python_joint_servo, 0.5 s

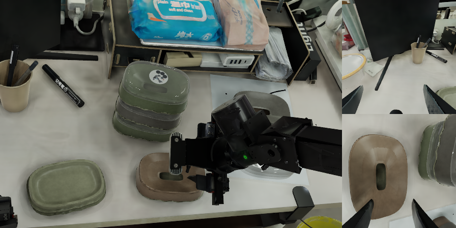R joints 35 92 55 -22 1 -52, 317 -84 65, 40 27 -87, 92 -10 39, 52. L joints 1 2 1 -5 -6 2, 244 328 142, 98 12 -13, 12 -99 -4, 88. Camera -105 192 772, 59 -27 -76, -17 -96 21
right.servo_j([0.604, 1.610, 0.963, -0.387, 0.020, -0.916])
right.gripper.move(0.052)
left.servo_j([0.013, 0.027, 0.016, -0.084, -0.109, 0.040])
left.gripper.move(0.088)

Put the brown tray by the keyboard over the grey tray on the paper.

right.servo_j([0.667, 1.648, 0.997, -0.364, 0.097, -0.863])
right.gripper.move(0.051)
